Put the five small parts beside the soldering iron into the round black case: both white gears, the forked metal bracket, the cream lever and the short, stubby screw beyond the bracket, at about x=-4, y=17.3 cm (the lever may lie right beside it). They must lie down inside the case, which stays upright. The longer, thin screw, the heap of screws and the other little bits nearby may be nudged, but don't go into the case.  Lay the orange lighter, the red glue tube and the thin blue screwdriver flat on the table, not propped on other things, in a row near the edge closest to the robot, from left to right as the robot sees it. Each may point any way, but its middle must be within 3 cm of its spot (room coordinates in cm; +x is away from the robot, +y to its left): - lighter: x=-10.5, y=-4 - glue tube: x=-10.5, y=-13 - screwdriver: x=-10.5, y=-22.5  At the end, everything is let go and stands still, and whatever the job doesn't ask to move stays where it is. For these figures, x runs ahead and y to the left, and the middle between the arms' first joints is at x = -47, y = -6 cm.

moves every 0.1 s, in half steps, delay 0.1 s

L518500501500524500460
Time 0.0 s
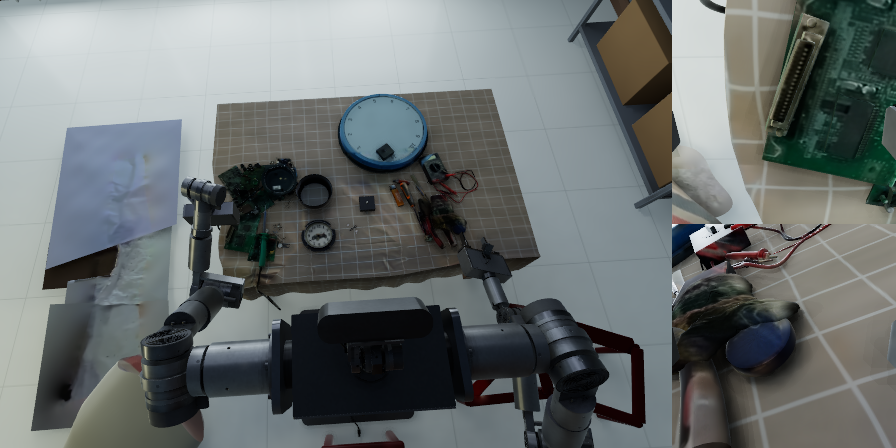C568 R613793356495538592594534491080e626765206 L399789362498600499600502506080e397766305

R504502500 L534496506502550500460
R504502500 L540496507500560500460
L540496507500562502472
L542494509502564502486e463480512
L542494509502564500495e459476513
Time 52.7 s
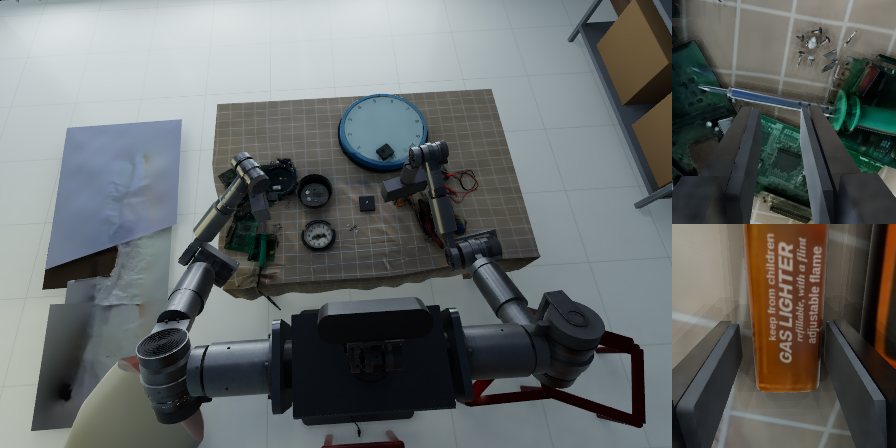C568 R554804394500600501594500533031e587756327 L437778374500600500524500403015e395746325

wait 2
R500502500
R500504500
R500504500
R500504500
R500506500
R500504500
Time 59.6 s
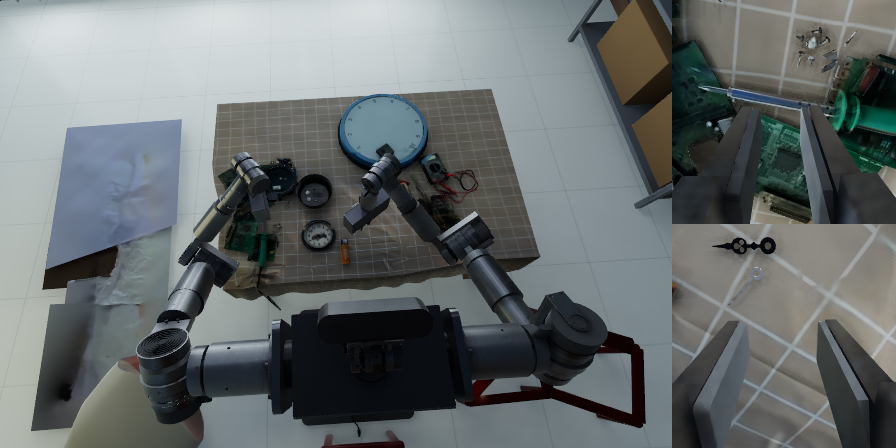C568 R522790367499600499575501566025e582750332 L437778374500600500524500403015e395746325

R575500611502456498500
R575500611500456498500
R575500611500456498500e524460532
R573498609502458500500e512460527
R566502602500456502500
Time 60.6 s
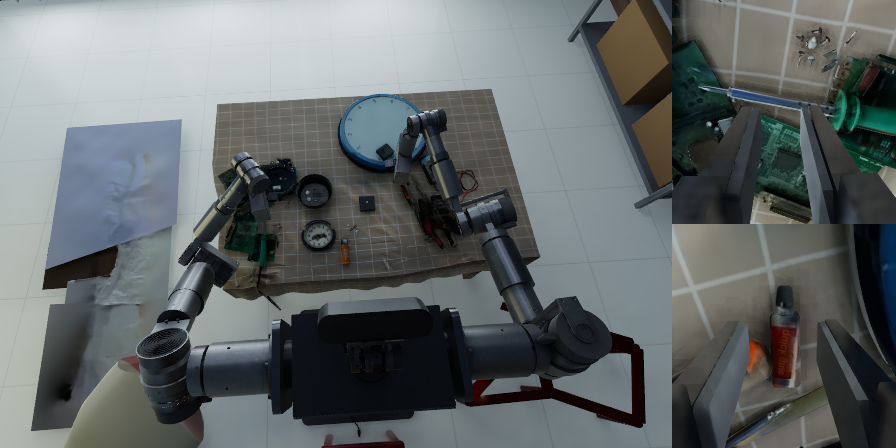C568 R554796415501600501513499599025e589732345 L437778374500600500524500403015e395746325

hold
hold
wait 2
R498514500
R496528502500498500500
R496534500
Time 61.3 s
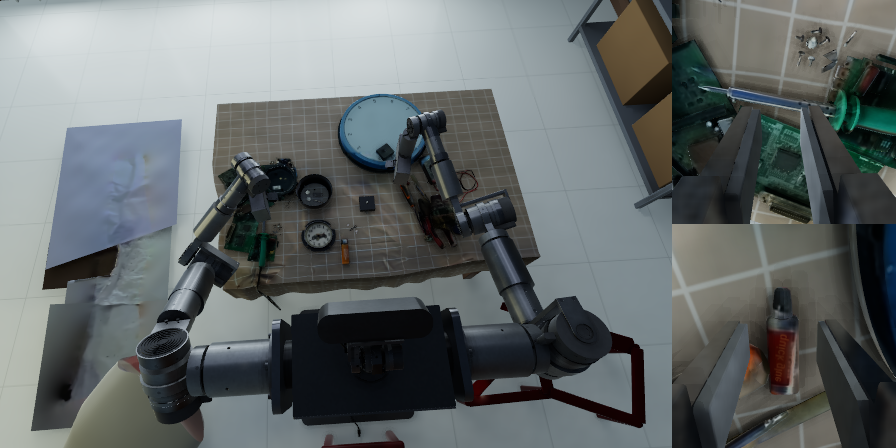C568 R553797416500600501512499599025e589733345 L437778374500600500524500403015e395746325

R496532498500496500500
R498526498
R500522498
R500516498
R500512498
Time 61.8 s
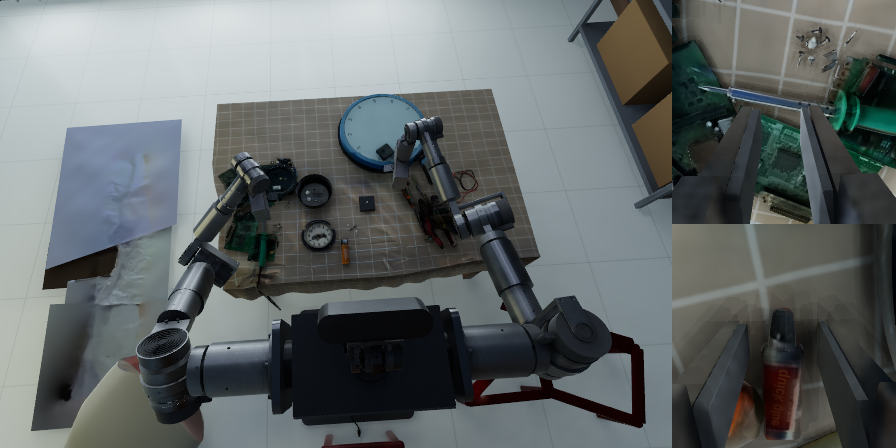C568 R553804416500600501510499599025e588734344 L437778374500600500524500403015e395746325

R500506500e488500495
Re488498495
R492500495498502502475
R498500498500500500475
R500500500500500500486
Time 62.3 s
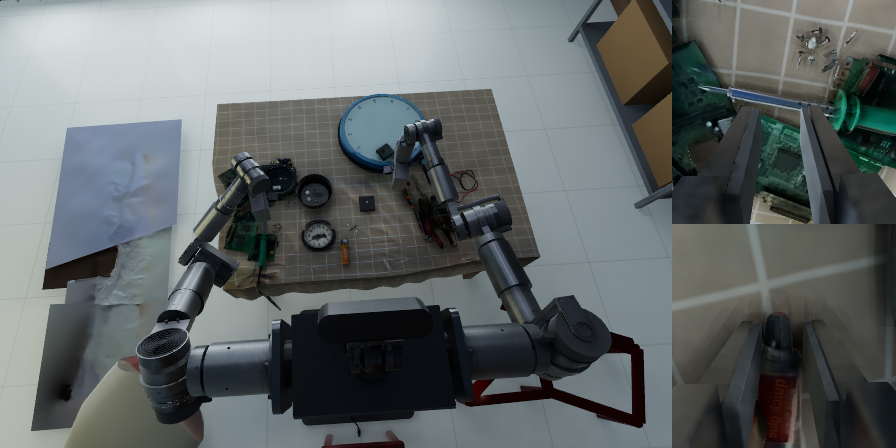C568 R553805415500600501510499599015e587734343 L437778374500600500524500403015e395746325

R502502500500500500486
R500500500500500500486
R498480502
R496458504
R495450508
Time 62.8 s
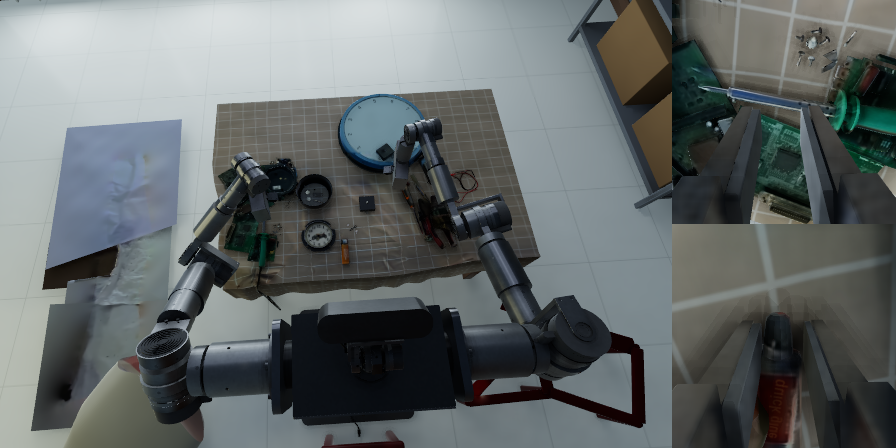C568 R553804415501600500510500599015e587734343 L437778374500600500524500403015e395746325

R495452508
R498472504
R492490499
hold
hold
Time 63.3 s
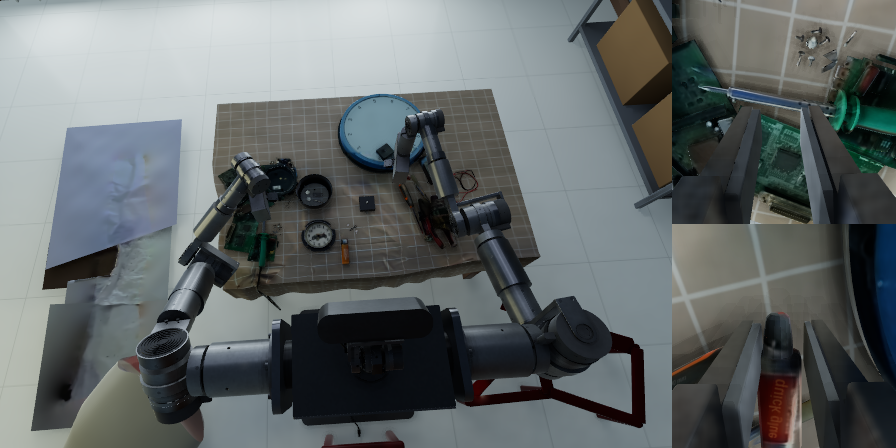C568 R552796416501600501511499599015e585732344 L437778374500600500524500403015e395746325

hold
R493484482500516500490
R484466465500534500490
R466478430500546500490
R454494399500554500490
R447504382500554502490
R448504380500554502490
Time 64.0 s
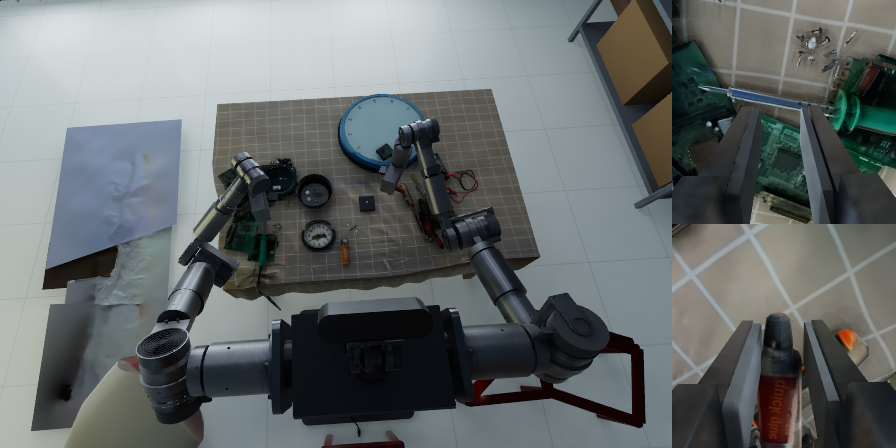C568 R545790400501600501549499587015e581743335 L437778374500600500524500403015e395746325

R448502380500556502490
R446502380500556502490
R444502380500554502490
R444500380500554502490
R447512388500552502490e471536428
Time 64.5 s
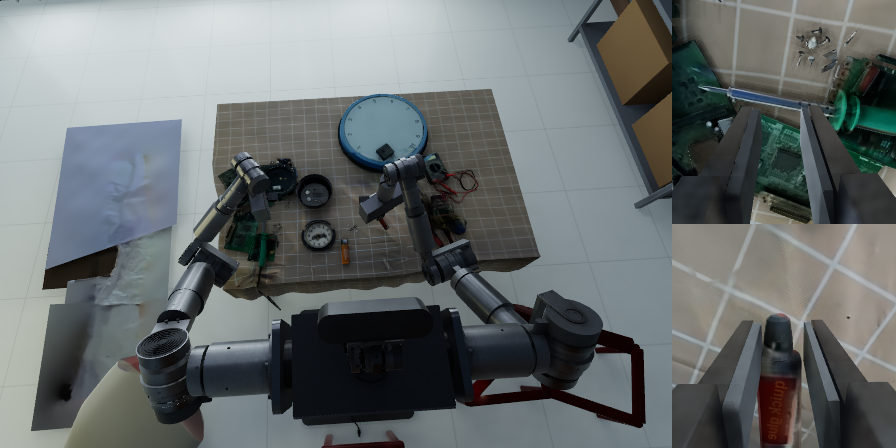C568 R533789370500600501587499549015e569758315 L437778374500600500524500403015e395746325

R453524397498546502490e484534435
R478552440498524498490
R489572477
R501562492e533526490
R502542494e538518506
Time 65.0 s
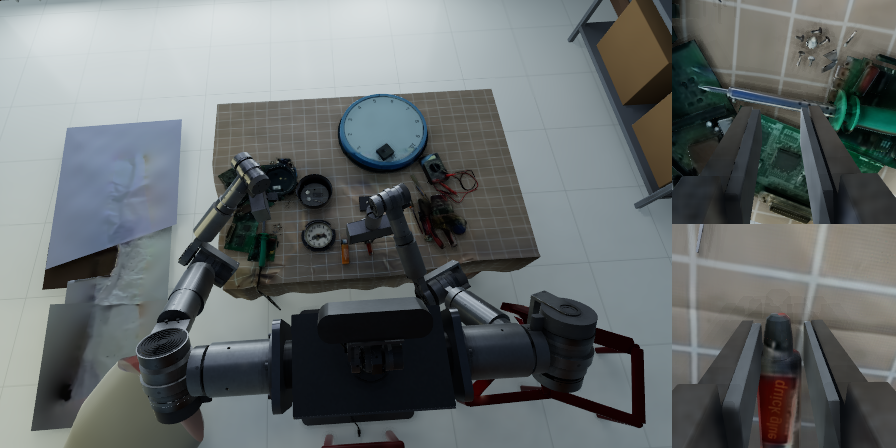C568 R524800353499600500597500524015e566766301 L437778374500600500524500403015e395746325

R508520503
R506506500
hold
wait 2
R500500502500500500514
R500500500500500500511
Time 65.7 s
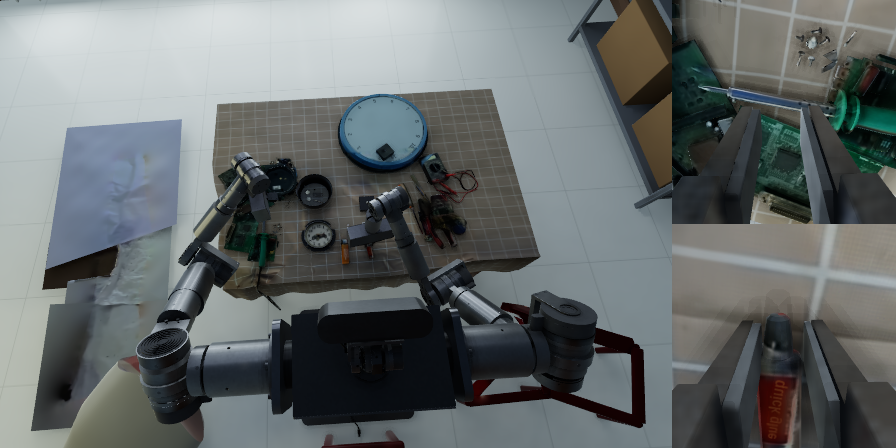C568 R525804352500600500597500524018e570768302 L437778374500600500524500403015e395746325

hold
hold
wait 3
R500472500
R500444500500498500500
R513428523502492502490
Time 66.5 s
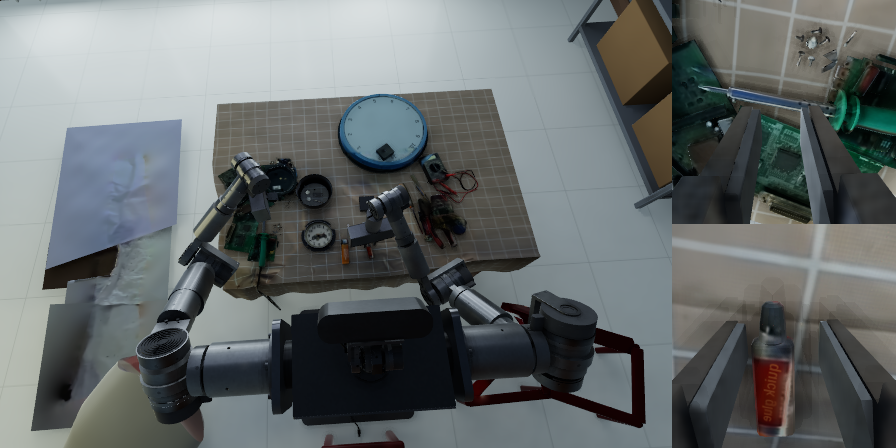C568 R525801352501600499597499525027e571767304 L437778374500600500524500403015e395746325

R527424540502488502490e529466576
R556454570502488500500e559472584
R582488595504488498500
R590500598502490498500
R588502596500490498500
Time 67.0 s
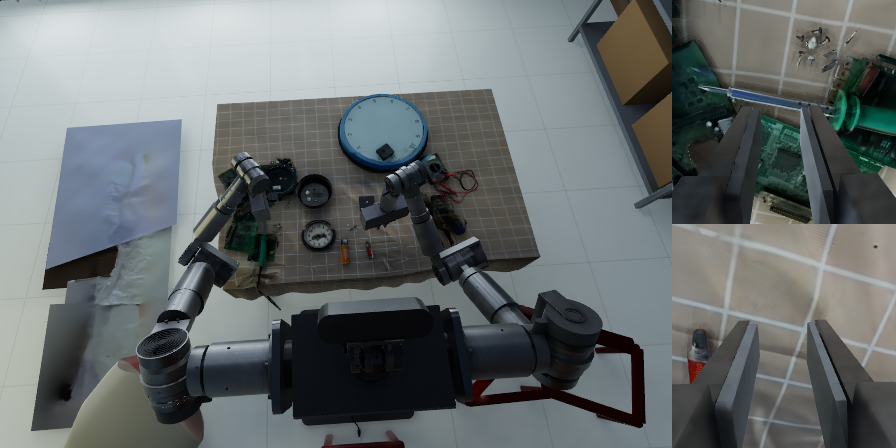C568 R537790366500600500593500536018e580760319 L437778374500600500524500403015e395746325

R588502594500490500500
R588502594500492500500
R588502594500492498500
R588500594500490498500
R586502592500490500500
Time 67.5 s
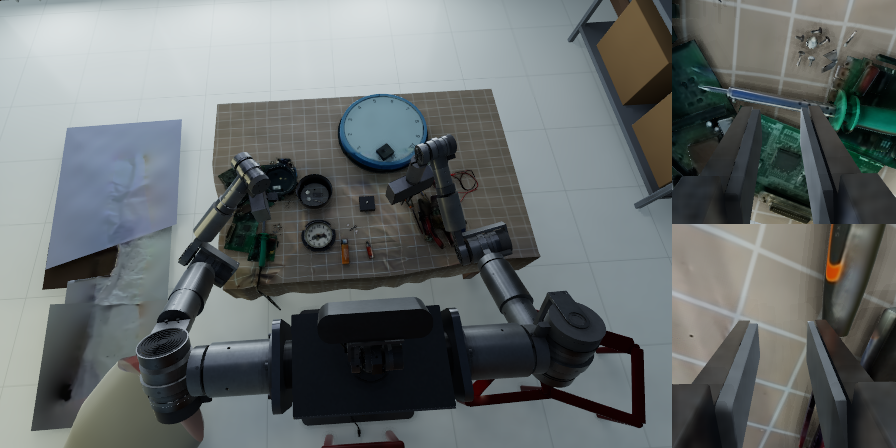C568 R559791390500600500589500546018e595754332 L437778374500600500524500403015e395746325

R582504590500490500500
R558522560
R532536530
R511526509
R504508500
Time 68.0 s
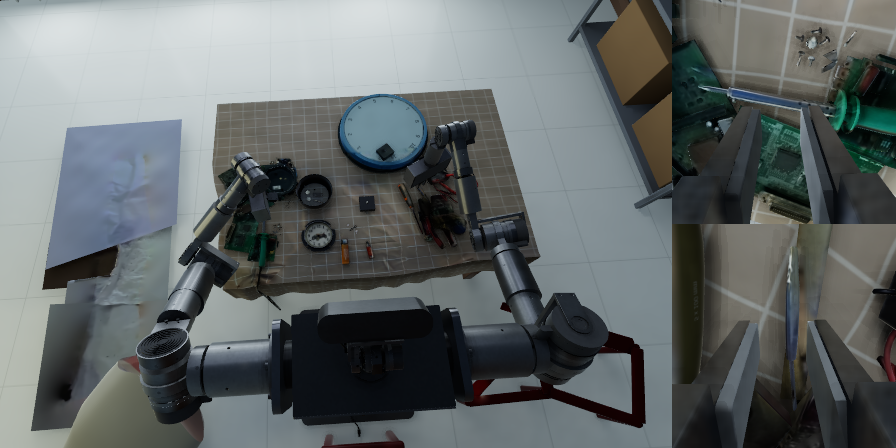C568 R573795406500600500586500551018e603747339 L437778374500600500524500403015e395746325

hold
hold
R502512500
R502524502
R504528500
R504526500
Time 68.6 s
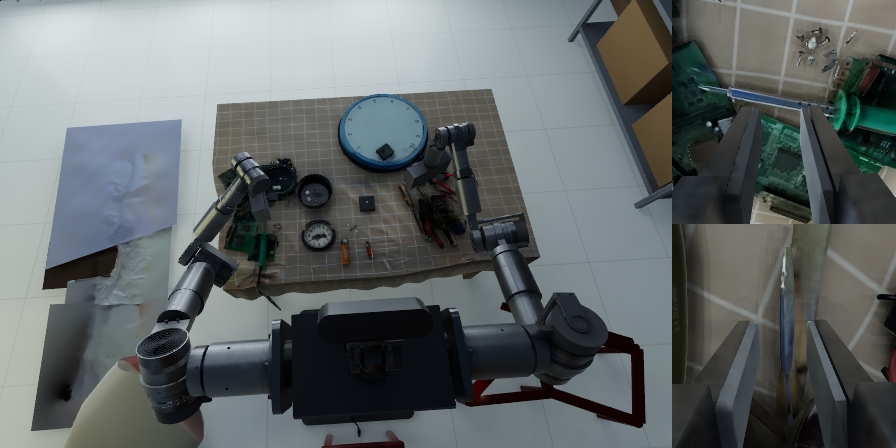C568 R573799407500600500586500551018e603748338 L437778374500600500524500403015e395746325

R502524500
R500522498
R500518498e489510489
R500512498e487508491
R494506498
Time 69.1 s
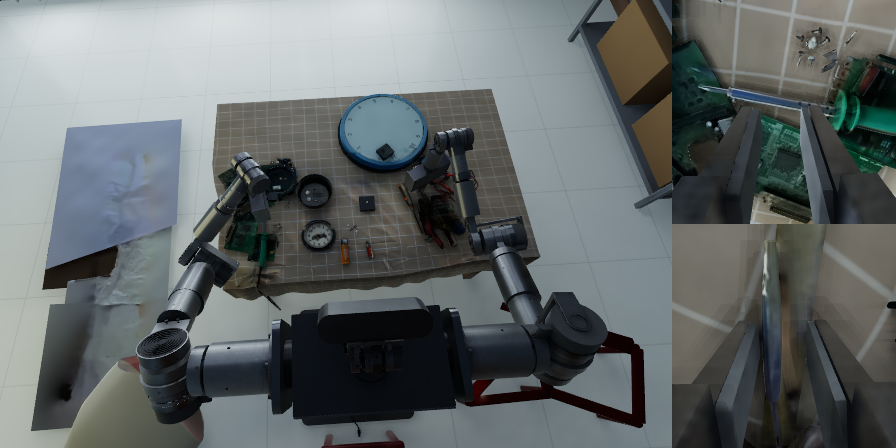C568 R575804407501600500586499551018e603750336 L437778374500600500524500403015e395746325

hold
R498500500500498500483
R498500500500498500483
R500500500500500500494
R500500500500500500494
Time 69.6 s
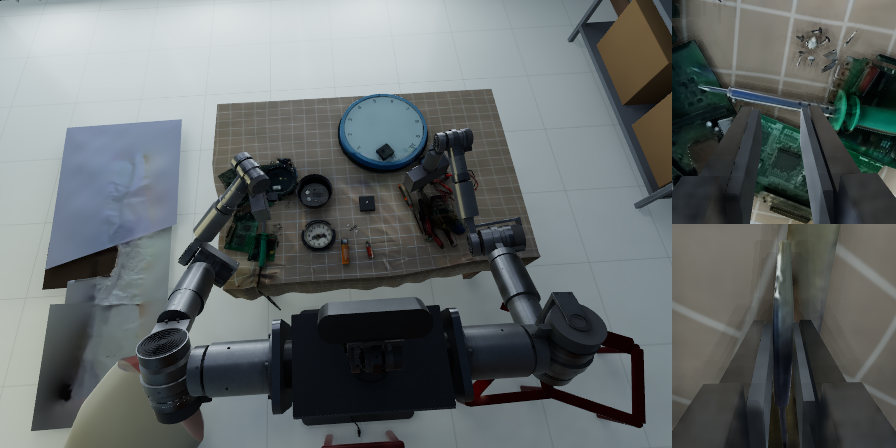C568 R574805407500600500586500551007e602750336 L437778374500600500524500403015e395746325

R500500500500500500494
R498486504
R495474508
R493466512
R491462513
R493464514
R493468512
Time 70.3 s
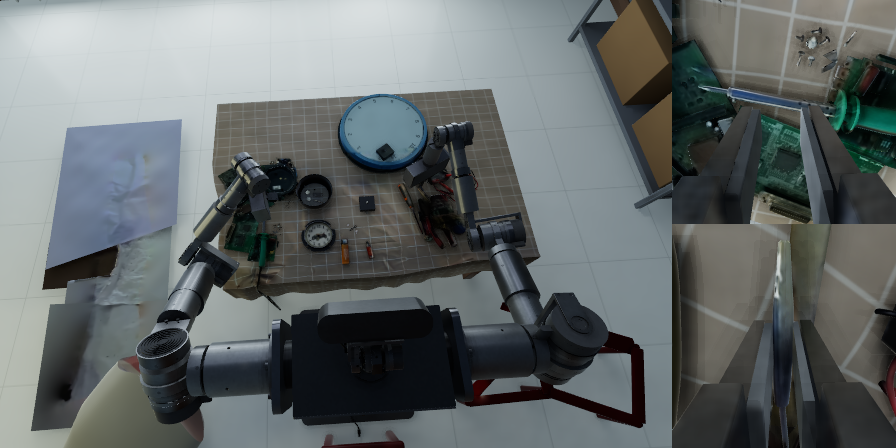C568 R573798409501600500586500551007e601747339 L437778374500600500524500403015e395746325

R496482506
R498494502e490500497
hold
hold
hold
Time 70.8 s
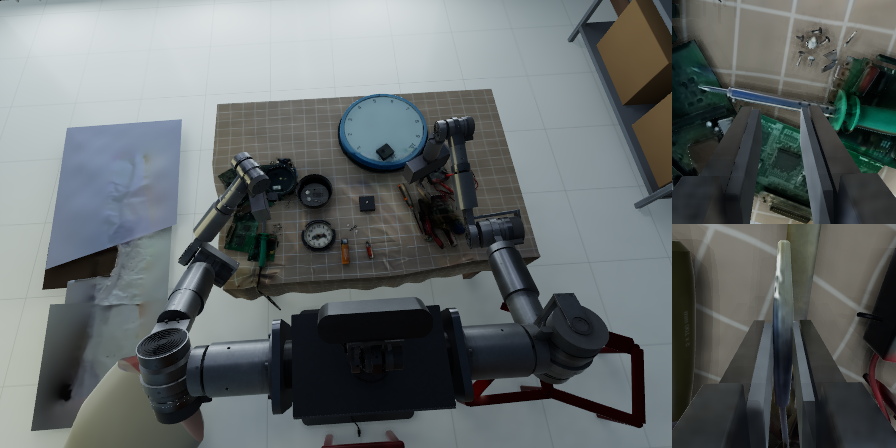C568 R572795410501600500586499551007e599744340 L437778374500600500524500403015e395746325

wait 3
R495482488500504500494
R490462473500510500494
R474470438502516500494
R462488407502518500494
R455502391500516500494
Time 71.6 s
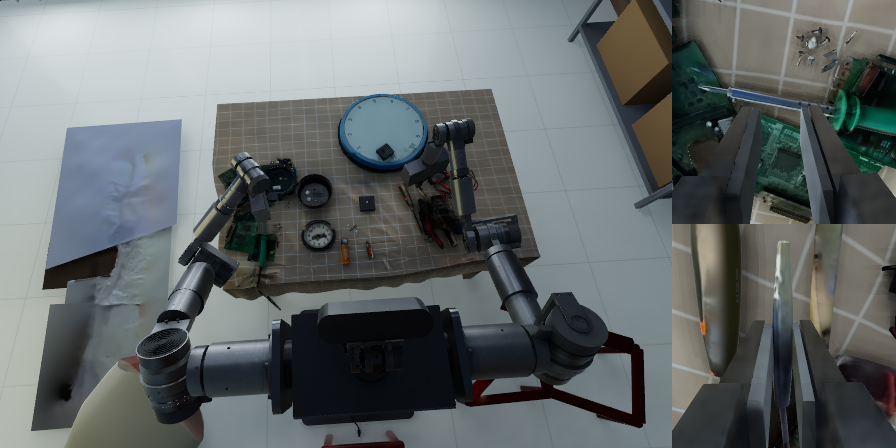C568 R569789401501600501590499543007e597749336 L437778374500600500524500403015e395746325

R453502391500516502494
R453500391500518502494
R453500389500518500494
R451500389500518500494
R451500389500516502494
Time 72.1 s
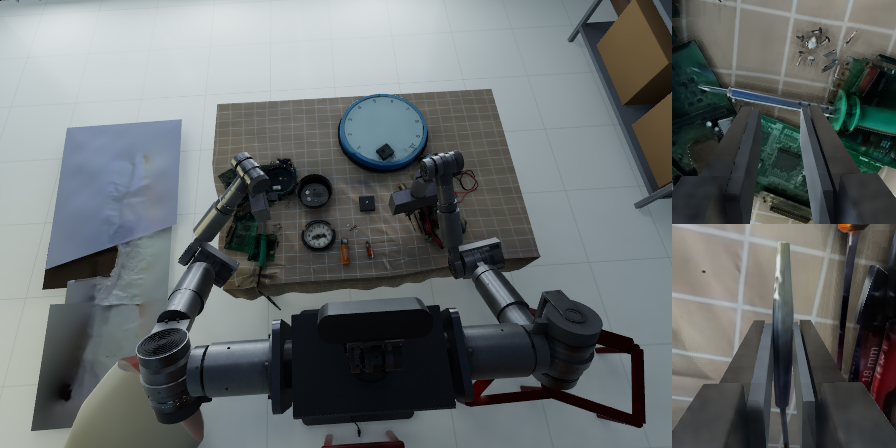C568 R557788372501600501597499526007e590763321 L437778374500600500524500403015e395746325

R458524405500514502494
R465548418500512500494
R481562453
R493570484
R500554494
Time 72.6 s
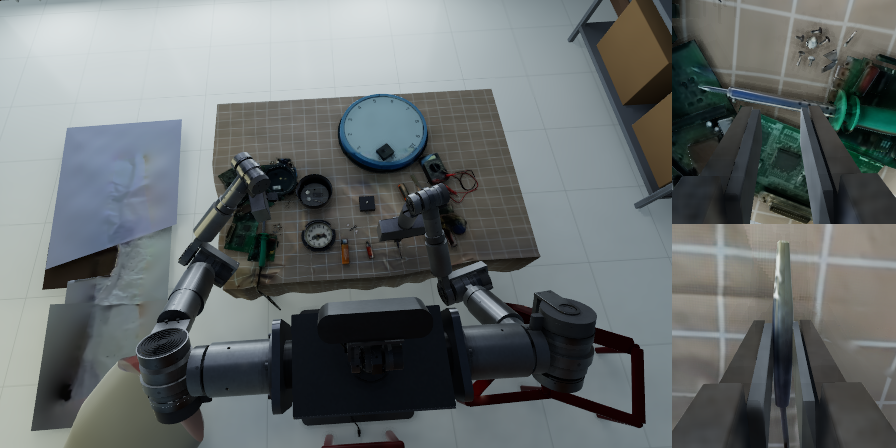C568 R549797354500600502599500516007e584772304 L437778374500600500524500403015e395746325

R502536494
R502518496e516506499
R502506498e514502505
R504502502
hold
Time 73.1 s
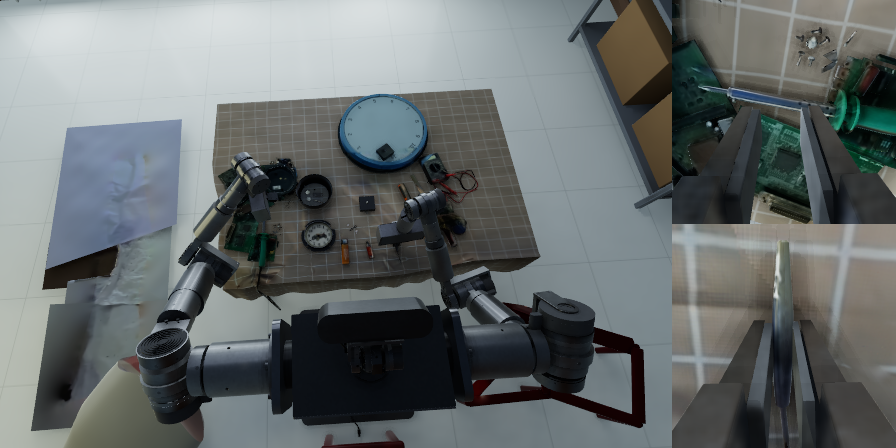C568 R549804353500600500599500516007e587775301 L437778374500600500524500403015e395746325

hold
R500500500500500500519
R500500500500500500520
R500500500500500500509
hold
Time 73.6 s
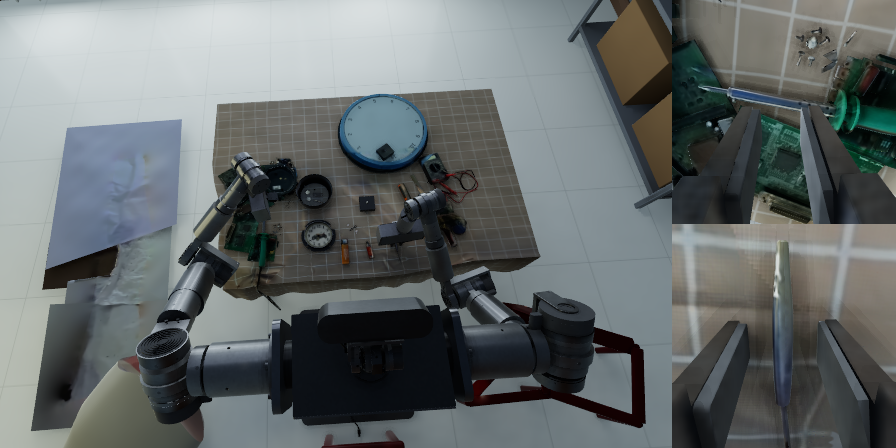C568 R549804353500600500599500516025e587774302 L437778374500600500524500403015e395746325

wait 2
R500472500500504500500
R500444500500506500500
R513418513500514502500
R527402522502522502500
R555414542502526500500
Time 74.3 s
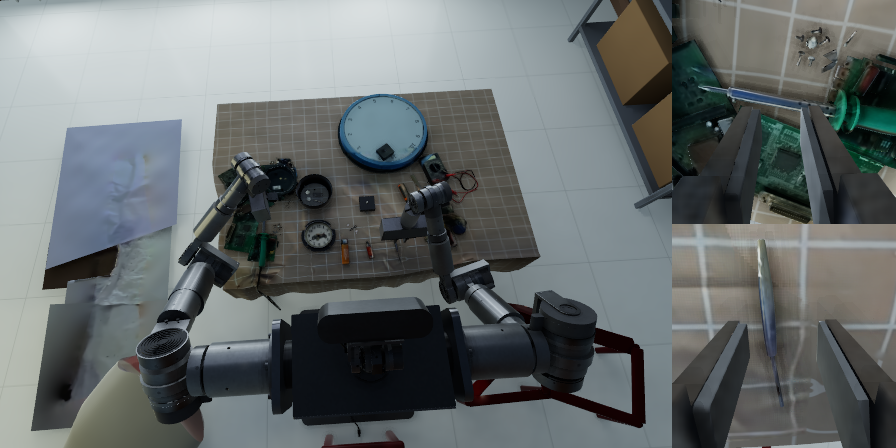C568 R552792353500600499600500508025e586770308 L437778374500600500524500403015e395746325

R581434555502526500500
R573454547502520500500e617462588
R554466534502514500500e629462582
R550484525500508494500e579474547
R521494513
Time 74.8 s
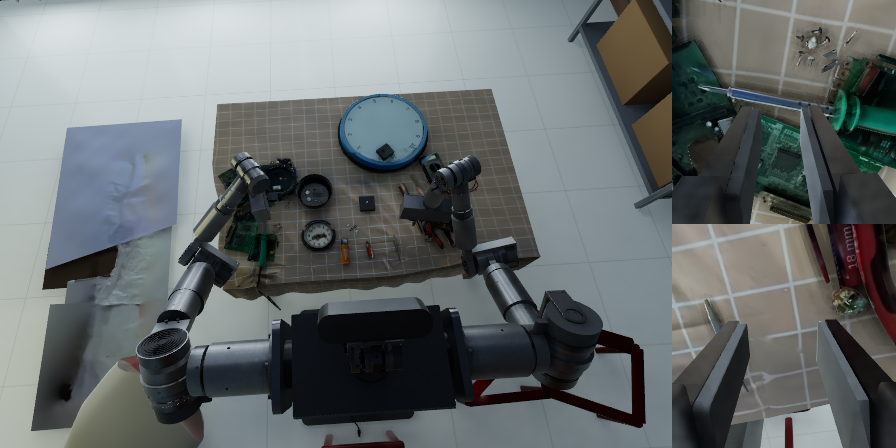C568 R566778363499600500600501490025e601762325 L437778374500600500524500403015e395746325

hold
hold
hold
hold
hold
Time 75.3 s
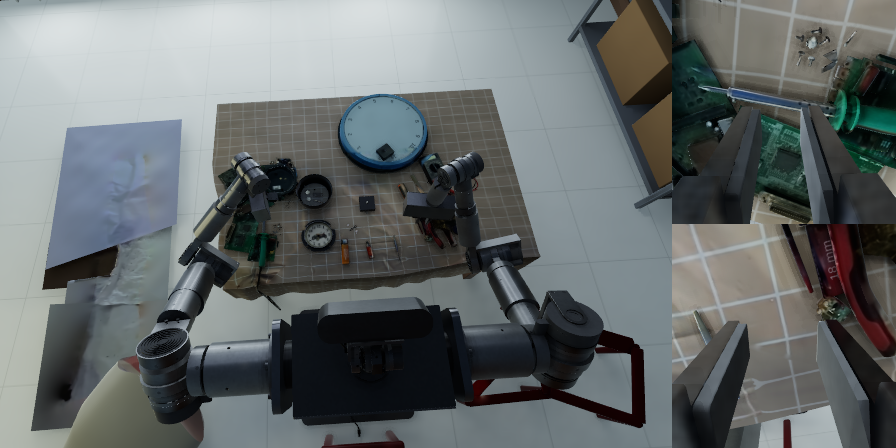C568 R567778364500600500599500490025e603761326 L437778374500600500524500403015e395746325

hold
hold
hold
hold
hold
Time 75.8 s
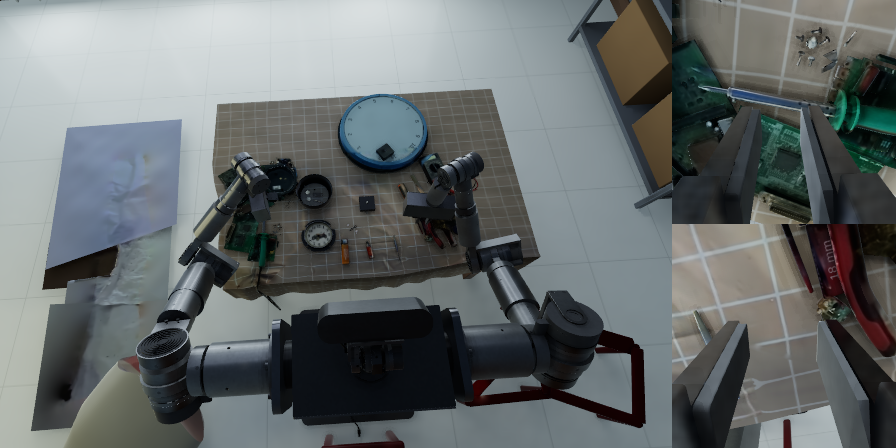C568 R567778364500600500599500490025e603761326 L437778374500600500524500403015e395746325

hold
hold
hold
hold
hold
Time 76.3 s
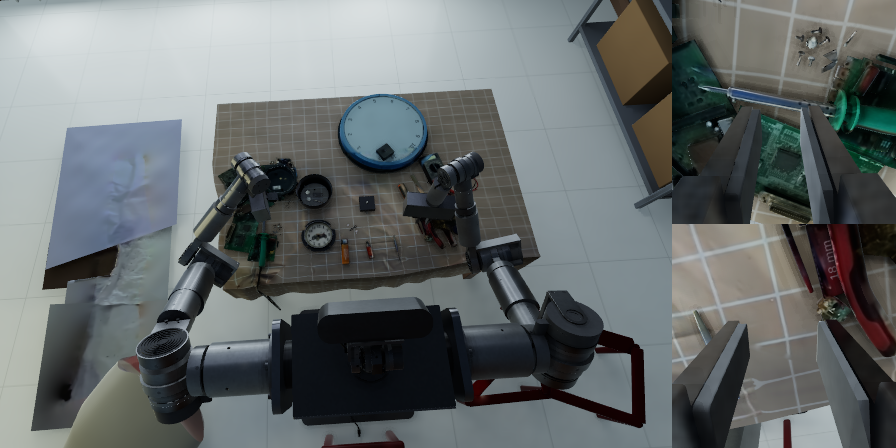C568 R567778364500600500599500490025e603761326 L437778374500600500524500403015e395746325

done
